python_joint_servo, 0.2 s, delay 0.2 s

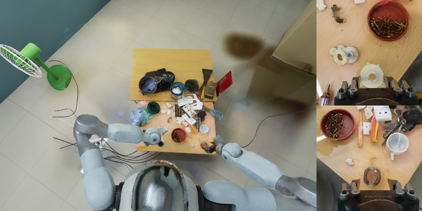R joints -34 3 -43 119 64 -31 7, 286 -322 81, 26 17 -95, 60 -80 2, 62. L joints -10 -61 82 -108 -112 41 -49, 310 9 51, 9 -13 -99, -78 -62 1, 51. Camera 76 6 1354, 36 2 -93, 4 -100 0
right.servo_j([-0.589, 0.046, -0.747, 2.078, 1.124, -0.546, 0.122])
right.gripper.move(0.062)
left.servo_j([-0.173, -1.070, 1.423, -1.878, -1.957, 0.713, -0.862])
left.gripper.move(0.051)

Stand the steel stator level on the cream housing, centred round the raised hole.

right.servo_j([-0.586, 0.041, -0.760, 2.076, 1.135, -0.534, 0.118])
right.gripper.move(0.060)
left.servo_j([-0.173, -1.061, 1.436, -1.876, -1.966, 0.708, -0.874])
left.gripper.move(0.040)
